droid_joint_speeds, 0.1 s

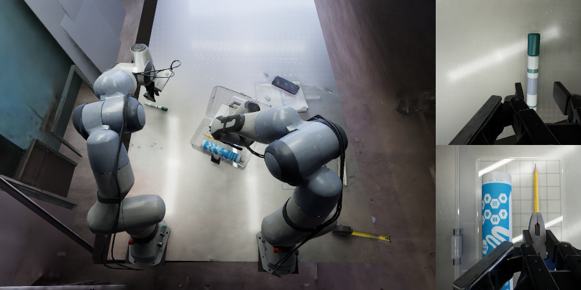R joints 17 11 13 -142 37 164 107, 460 -24 92, 12 31 -94, 92 -38 0, 22. L joints 14 39 -9 -91 8 129 -72, 692 365 93, -1 0 -100, -96 28 0, 42. Camera -169 -17 1214, 46 1 -89, 5 -100 1

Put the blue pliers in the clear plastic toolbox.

[-0.12, 0.30, 0.16, 0.06, 0.20, 0.22, -0.25, 1.00, 0.00, -0.01, 0.00, -0.01, 0.00, 0.00, 0.00, 0.53]
